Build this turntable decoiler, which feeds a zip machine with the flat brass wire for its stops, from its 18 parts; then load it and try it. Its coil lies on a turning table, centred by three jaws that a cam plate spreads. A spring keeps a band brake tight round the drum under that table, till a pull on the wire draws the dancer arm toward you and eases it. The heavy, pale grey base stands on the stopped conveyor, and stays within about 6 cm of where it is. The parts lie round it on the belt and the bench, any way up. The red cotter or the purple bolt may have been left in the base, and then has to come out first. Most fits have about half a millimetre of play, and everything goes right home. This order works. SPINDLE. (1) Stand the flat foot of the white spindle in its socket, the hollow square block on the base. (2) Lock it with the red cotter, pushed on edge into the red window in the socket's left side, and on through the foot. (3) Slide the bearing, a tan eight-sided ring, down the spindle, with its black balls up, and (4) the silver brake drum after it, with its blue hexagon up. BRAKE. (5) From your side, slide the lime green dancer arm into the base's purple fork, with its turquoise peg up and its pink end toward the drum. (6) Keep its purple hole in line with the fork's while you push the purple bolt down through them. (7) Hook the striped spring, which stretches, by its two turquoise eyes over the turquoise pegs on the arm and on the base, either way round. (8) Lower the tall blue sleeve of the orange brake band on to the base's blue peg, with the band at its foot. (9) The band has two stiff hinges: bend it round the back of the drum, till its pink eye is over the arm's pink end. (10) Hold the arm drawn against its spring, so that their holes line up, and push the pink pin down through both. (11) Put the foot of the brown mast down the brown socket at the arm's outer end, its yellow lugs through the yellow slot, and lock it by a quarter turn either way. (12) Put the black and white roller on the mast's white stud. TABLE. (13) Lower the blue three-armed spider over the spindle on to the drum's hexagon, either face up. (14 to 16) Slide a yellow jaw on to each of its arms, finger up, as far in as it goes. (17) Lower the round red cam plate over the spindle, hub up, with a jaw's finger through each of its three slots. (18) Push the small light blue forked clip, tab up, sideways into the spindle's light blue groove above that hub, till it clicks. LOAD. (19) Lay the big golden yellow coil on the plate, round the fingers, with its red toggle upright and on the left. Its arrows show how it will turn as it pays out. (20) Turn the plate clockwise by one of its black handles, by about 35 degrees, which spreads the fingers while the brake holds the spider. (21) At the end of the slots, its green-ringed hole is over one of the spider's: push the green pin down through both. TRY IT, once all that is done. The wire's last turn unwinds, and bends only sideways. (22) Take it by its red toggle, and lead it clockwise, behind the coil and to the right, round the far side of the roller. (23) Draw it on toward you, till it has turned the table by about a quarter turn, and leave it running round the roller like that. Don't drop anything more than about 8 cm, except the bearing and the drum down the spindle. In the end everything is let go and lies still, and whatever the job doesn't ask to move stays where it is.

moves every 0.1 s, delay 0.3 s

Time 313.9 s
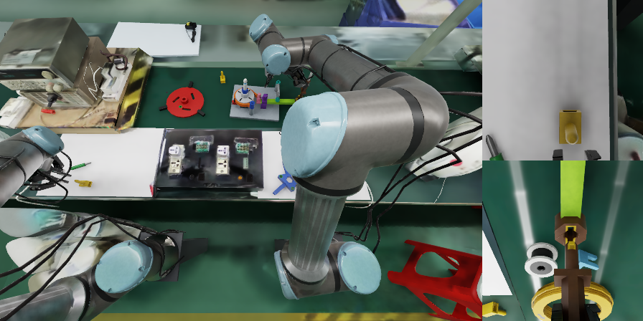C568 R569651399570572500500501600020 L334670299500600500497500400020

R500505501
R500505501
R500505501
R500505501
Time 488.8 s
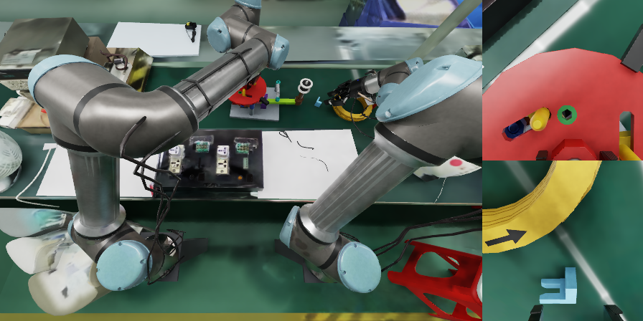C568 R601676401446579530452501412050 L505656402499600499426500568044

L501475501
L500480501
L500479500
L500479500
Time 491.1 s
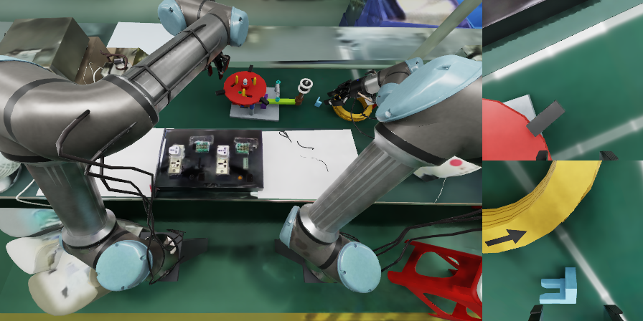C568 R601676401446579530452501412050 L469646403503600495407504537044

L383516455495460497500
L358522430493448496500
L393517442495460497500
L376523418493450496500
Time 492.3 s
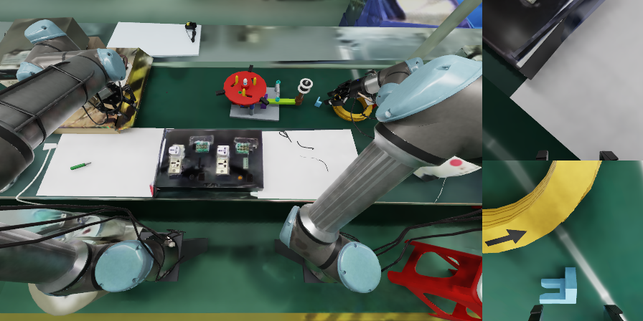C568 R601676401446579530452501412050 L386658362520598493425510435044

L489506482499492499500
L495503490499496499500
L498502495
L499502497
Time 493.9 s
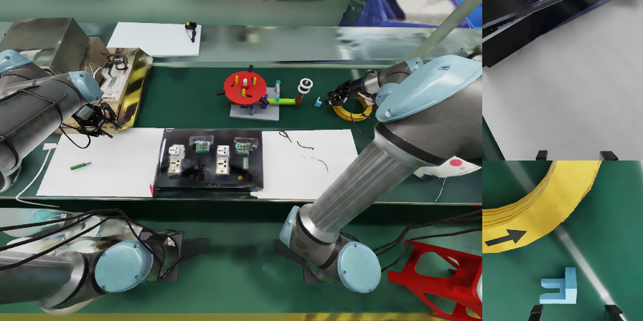C568 R601676401446579530452501412050 L372662345525597495447509416044

L388529446494449492500
L390530437494449492500
L414524448495460494500
L419524445496462494500
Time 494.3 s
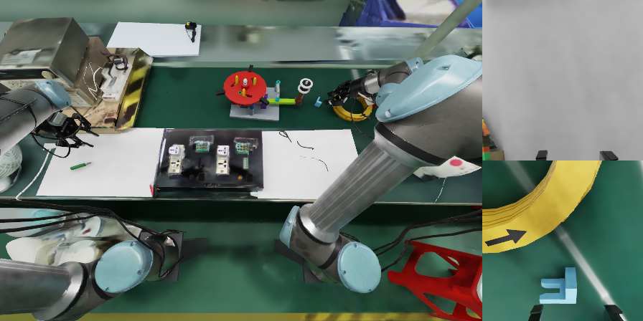C568 R601676401446579530452501412050 L347668337531595501483506402044

L438519454497470495500
L456514467498479496500
L472509479499486497500
L485505489499492499500
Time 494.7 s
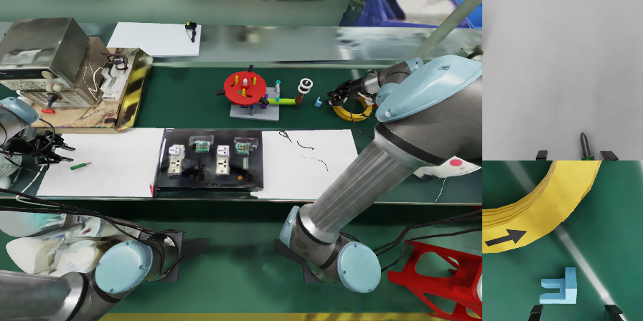C568 R601676401446579530452501412050 L325674324535593509520502402044

L492503495500496499500
L496502498
L497501499
L498501500
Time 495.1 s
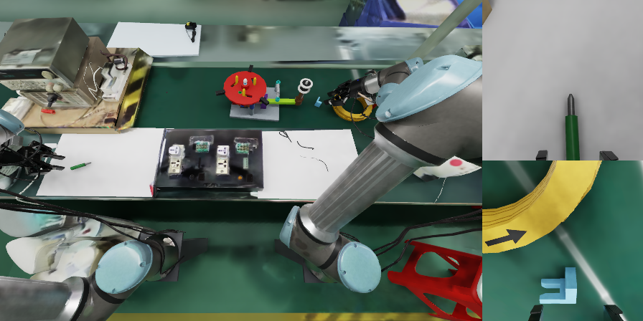C568 R601676401446579530452501412050 L317677317536593512533500406044

hold
hold
hold
hold
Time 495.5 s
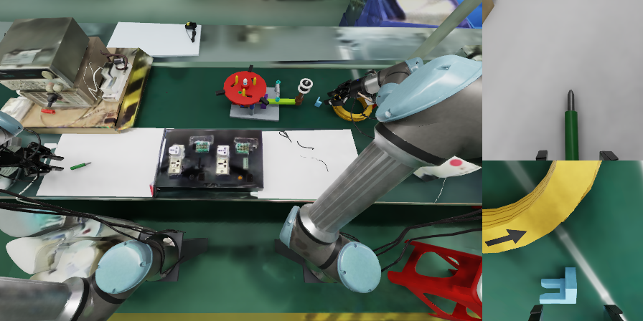C568 R601676401446579530452501412050 L316677317536592513535500406044

hold
R500505500500500500475
R500510500500500500475
R500514500500500500475
R499517500
R499517500500500500486
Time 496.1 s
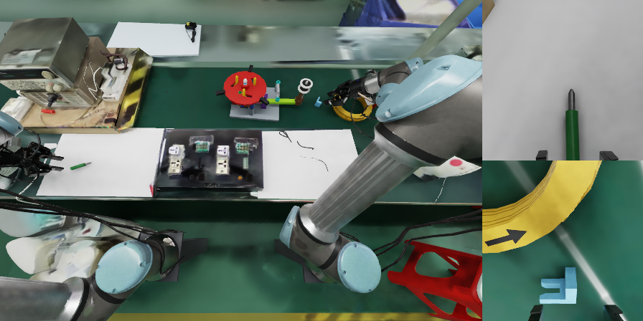C568 R601676401446579530452501412050 L316677317536592513535500406044

R499517500
R499516500
R498514500
R497512501
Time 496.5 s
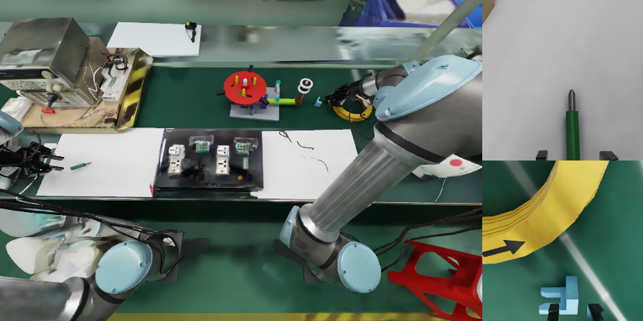C568 R601679401446579530452501412025 L316677317536592513535500406044

R497511501
R496510502
R496509502
R496508502
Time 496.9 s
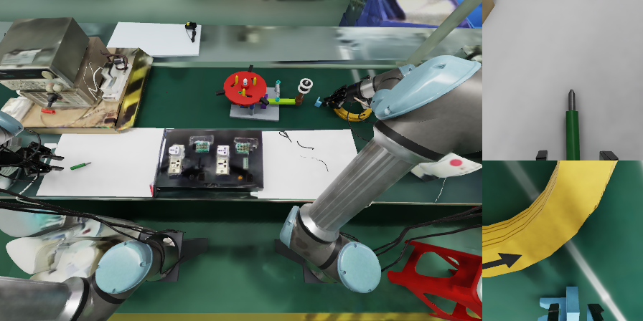C568 R601683401446579530452501412025 L316677317536592513535500406044

R496507502
R496506501
R496506501
R496505501
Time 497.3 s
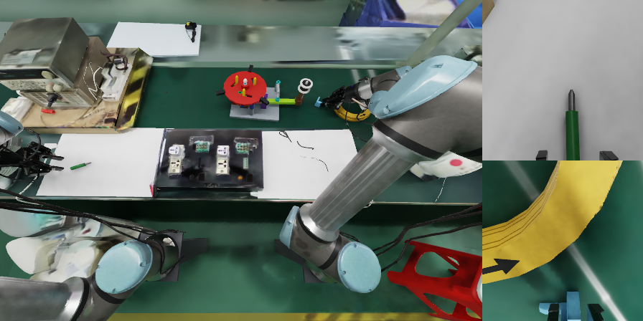C568 R601685402446579530452501412025 L316677317536592513535500406044

R497505501
R497505501
R497505501
R497505501
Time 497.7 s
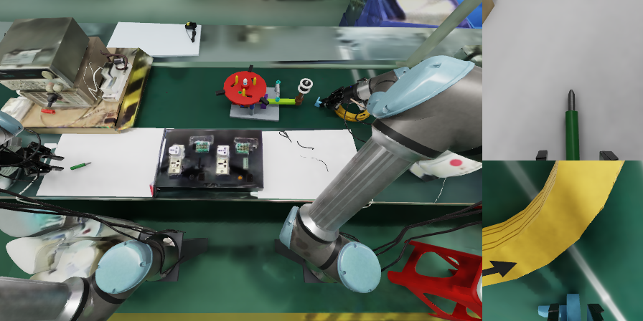C568 R600686402446579530452501412025 L316677317536592513535500406044

R497504501
R497504501
R497504501
R497505501
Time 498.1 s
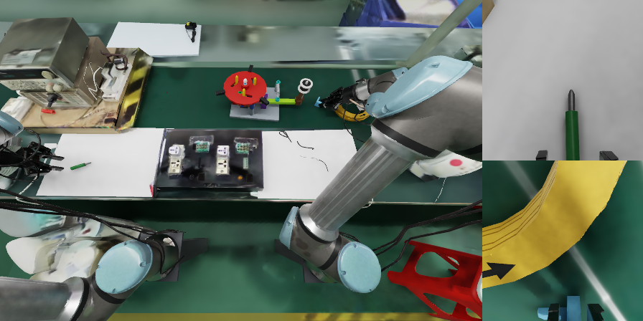C568 R599687402446579530452501412025 L316677317536592513535500406044

R497505501
R497504501500500501475
R498503500500500501475
R498502500500500501475
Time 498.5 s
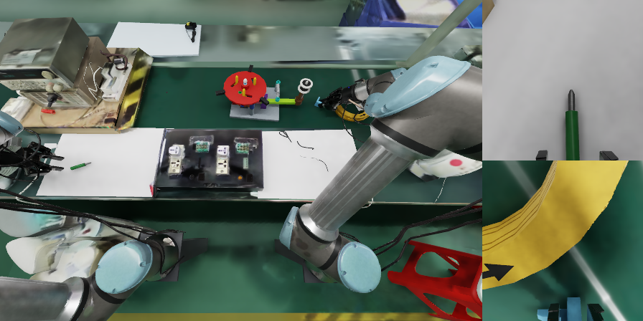C568 R599687403446579530452501412025 L316677317536592513535500406044

hold
R499501500500500500486
R500501500500500500489
R500501499500500500489
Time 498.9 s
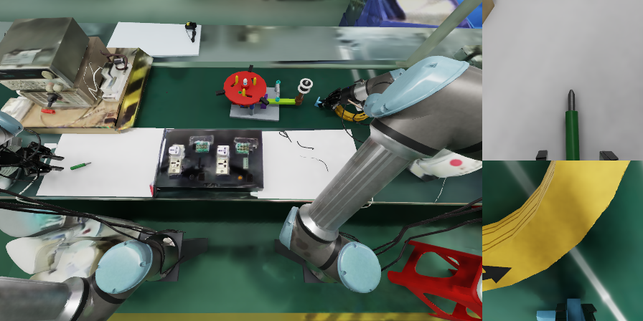C568 R598688403446579530452501412013 L316677317536592513535500406044

R500501499500500500489
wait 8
R500495499
R500489499
R500484499
R501478500
R501474501
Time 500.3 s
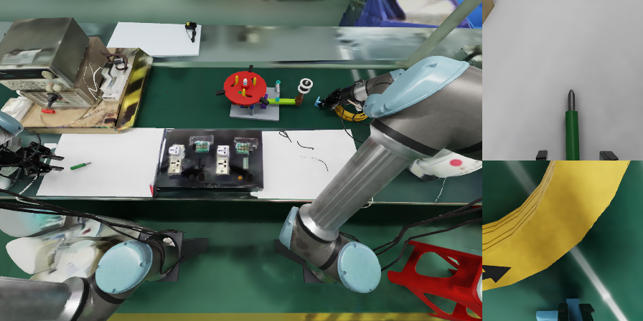C568 R598688403446578530452501412011 L316677317536592513535500406044

R501478501
R501483501
R501489501
R501492501
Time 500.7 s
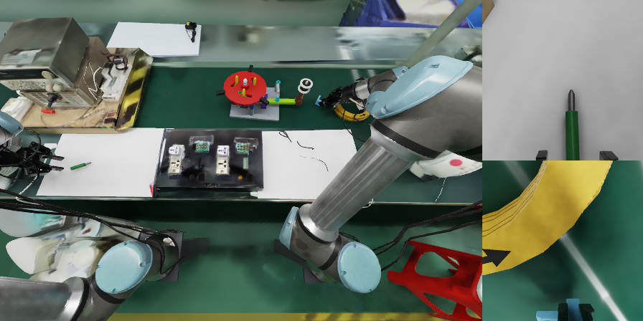C568 R598684402445578530452500412011 L316677317536592513535500406044

R501494501
R501495501
R501496501
R501498501
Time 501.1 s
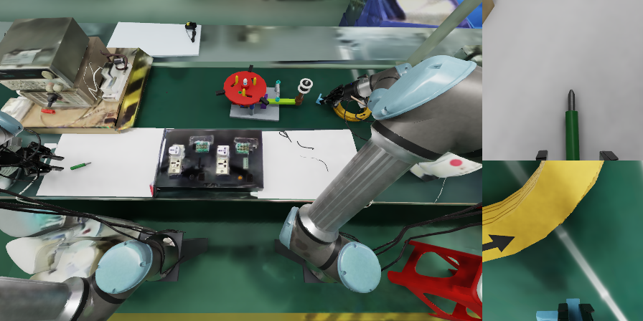C568 R598682402446578530452500412011 L316677317536592513535500406044

hold
hold
hold
hold
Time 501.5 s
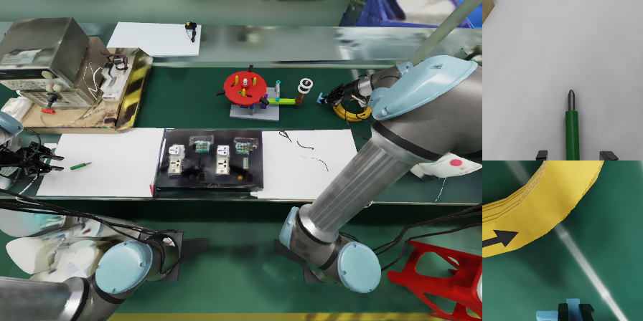C568 R598681403446578530452501412011 L316677317536592513535500406044

R500501499498501500490
R500501497494504502490
R501500494488508503490
R502500491481513505490
R502499487474518507490
R503497482467523508490
R502495477462527508490
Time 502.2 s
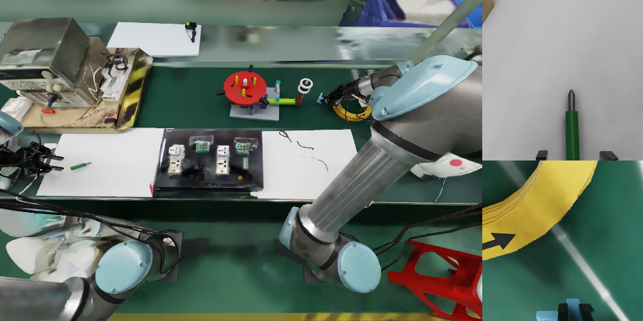C568 R599681402446579528450496414011 L316677317536592513535500406044

R502492473457530508490
R501488469455532506490
R501485467453532504490
R500482465454532503490
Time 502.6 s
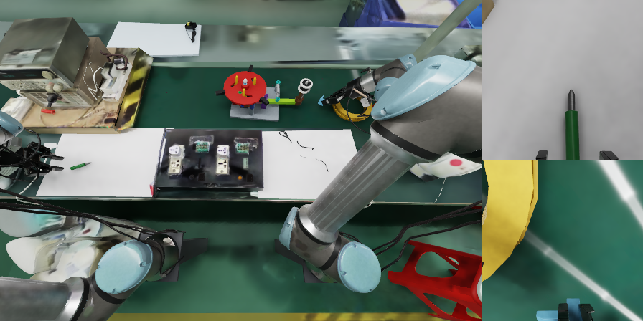C568 R599680398445582517436473428011 L316677317536592513535500406044

R500480465455530501490
R499479466459527499490
R499479470463524498490
R499482474470519498490
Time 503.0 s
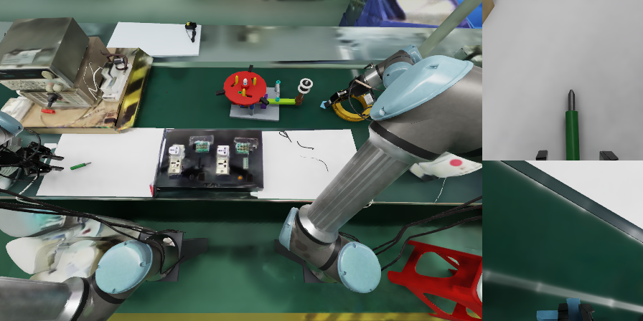C568 R600676391444583500423448463011 L316677317536592513535500406044

R499486481478514498490
R499492487485509499490
R499496493491505499490
R500499496495503500490
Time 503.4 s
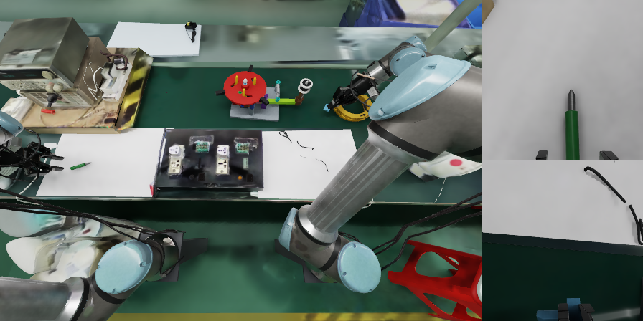C568 R600671384444582486418443497011 L316677317536592513535500406044

hold
hold
hold
hold
